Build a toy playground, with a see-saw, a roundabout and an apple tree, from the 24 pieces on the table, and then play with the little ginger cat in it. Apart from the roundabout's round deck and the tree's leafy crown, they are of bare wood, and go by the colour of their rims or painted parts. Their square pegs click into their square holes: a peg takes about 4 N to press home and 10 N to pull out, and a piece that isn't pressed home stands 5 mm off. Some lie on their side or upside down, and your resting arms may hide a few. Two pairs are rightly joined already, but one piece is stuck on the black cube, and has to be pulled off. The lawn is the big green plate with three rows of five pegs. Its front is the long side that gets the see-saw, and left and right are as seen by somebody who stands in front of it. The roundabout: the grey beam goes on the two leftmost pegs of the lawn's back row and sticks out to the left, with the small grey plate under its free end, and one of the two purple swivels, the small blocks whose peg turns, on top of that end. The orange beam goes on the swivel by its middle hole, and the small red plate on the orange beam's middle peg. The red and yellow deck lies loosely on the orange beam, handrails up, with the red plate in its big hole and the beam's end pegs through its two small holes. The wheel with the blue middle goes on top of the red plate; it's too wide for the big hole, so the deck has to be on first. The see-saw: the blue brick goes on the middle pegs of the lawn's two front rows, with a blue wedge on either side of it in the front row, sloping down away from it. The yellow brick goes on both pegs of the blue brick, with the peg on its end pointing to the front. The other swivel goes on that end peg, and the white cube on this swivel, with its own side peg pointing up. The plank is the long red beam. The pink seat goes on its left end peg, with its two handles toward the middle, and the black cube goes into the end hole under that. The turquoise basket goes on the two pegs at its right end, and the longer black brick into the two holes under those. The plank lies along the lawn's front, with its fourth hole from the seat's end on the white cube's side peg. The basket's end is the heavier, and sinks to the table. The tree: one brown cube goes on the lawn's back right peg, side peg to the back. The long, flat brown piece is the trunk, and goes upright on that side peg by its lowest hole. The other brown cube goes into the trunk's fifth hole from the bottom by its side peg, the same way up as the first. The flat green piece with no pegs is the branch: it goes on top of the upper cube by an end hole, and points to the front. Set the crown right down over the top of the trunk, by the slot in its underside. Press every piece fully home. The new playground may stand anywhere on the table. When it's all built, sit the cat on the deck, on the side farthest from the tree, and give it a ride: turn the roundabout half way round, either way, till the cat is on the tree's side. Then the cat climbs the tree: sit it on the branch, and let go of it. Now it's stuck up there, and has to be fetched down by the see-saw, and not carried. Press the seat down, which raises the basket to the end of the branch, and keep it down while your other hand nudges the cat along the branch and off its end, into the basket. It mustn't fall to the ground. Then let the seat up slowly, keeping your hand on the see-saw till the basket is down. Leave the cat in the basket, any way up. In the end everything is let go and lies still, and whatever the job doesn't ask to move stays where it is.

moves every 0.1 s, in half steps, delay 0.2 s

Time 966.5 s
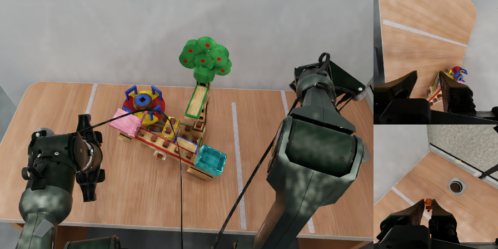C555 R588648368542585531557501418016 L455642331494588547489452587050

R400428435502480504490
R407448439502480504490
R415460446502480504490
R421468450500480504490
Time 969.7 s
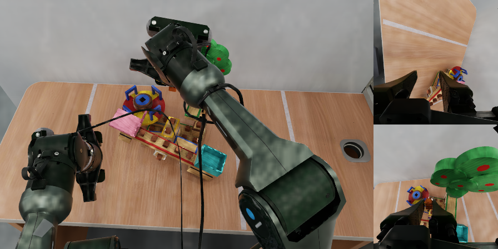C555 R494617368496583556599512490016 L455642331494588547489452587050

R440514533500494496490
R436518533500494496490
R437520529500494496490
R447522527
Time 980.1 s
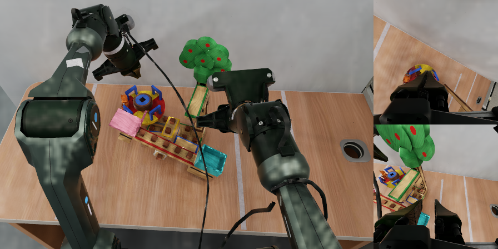C555 R528627349492577564599500511025 L472639392522593531589468533000

L512522505494510500500
L512522503494510500500
L512522503494510500500
L514522503496510500500
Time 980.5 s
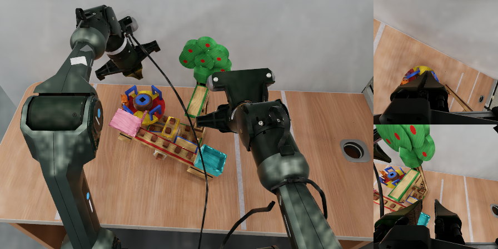C555 R528627349492577563599500511025 L472642394522593529590469531000

L514518501496508498500
L512512499496506498500
L510508499
L508506500
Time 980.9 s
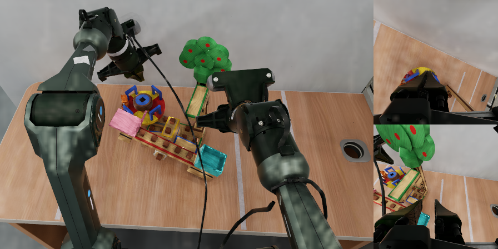C555 R528627349492577563599500511025 L473644394523594527591469529000

L508504498
L508504498
L508504498
L506502498
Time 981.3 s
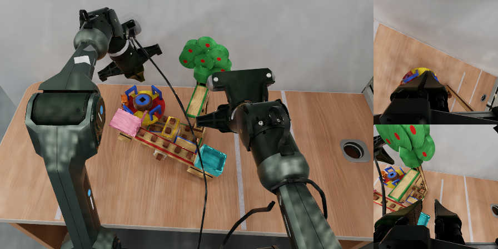C555 R528627349492577563599500511025 L473645394524594526591469528000

L504502498
hold
hold
hold
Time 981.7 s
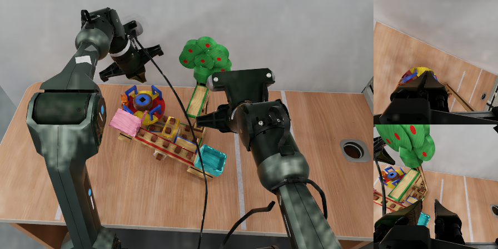C555 R528627349492577563599500511025 L474645394524594525591469528000

L500518502
L500534502
L498544502
L498544504
L492532504
L488518505
L482510503
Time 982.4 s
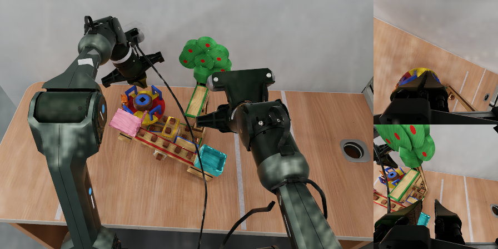C555 R528627349492577563599500511025 L474651394524594524591469527000

L476506501
L468504500
L462502498
L460500494
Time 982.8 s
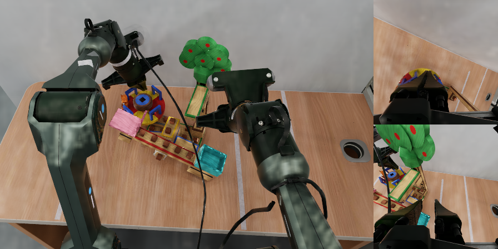C555 R528627349492577563599500511025 L473653393525594524591469526000

L459500490504496502500
L461498484
L461494484504496502500
L463494482
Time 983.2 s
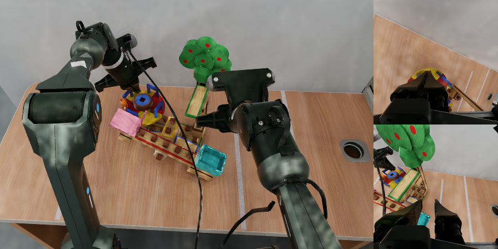C555 R528627349492577563599500511025 L468654391525594523591469527000

L465494480
L469494476
L471494474504498502500
L473494473506498502500
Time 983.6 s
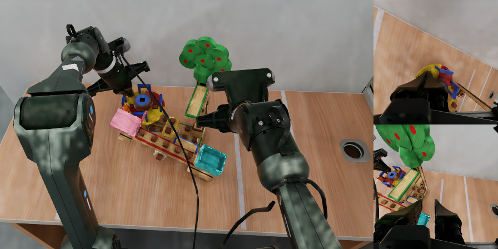C555 R528627349492577563599500511025 L465654387525594523591469527000

L473496473504496504500
L475498473504496504500
L479498475504496504500
L479500483
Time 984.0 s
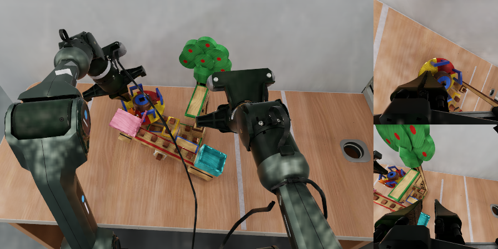C555 R528627349492577563599500511025 L463653383525594524591469526000

L483500485
L487498487
L489496489
L489496489
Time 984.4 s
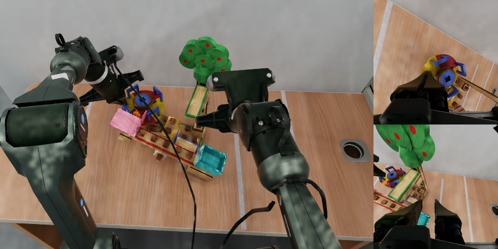C555 R528627349492577563599500511025 L462653380525594524591469526000

L489496487
L491496486
L493496488
L494496492
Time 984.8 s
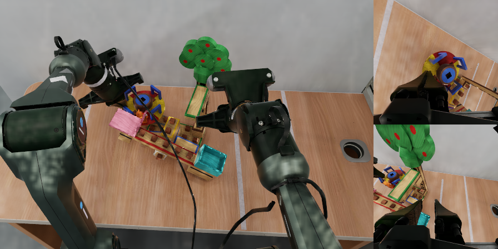C555 R528627349492577563599500511025 L462653378524594524591469526000

L492496496
L492498498
L492498500
L492496500
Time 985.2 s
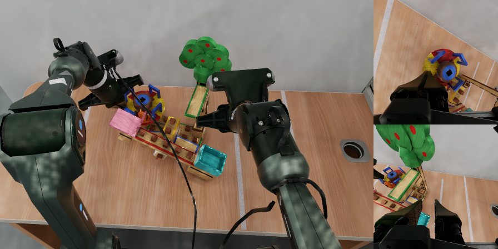C555 R528627349492577563599500511025 L462653377524594524591469526000

L492496500
L492498500
L494498502
L496498502
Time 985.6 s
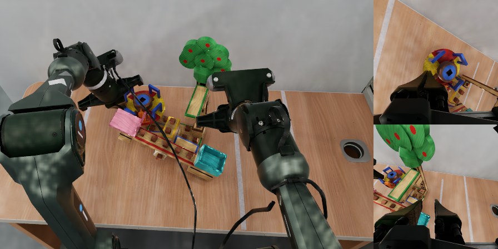C555 R528627349492577563599500511025 L462653376524594525591469527000

hold
L498480500
L498462498
L500448498
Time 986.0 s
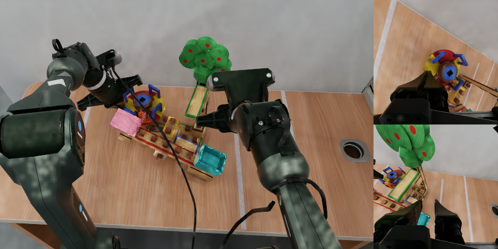C555 R528627349492577563599500511025 L461653377524594526591469527000

L500444496
L500464494
L500484494
L498496494
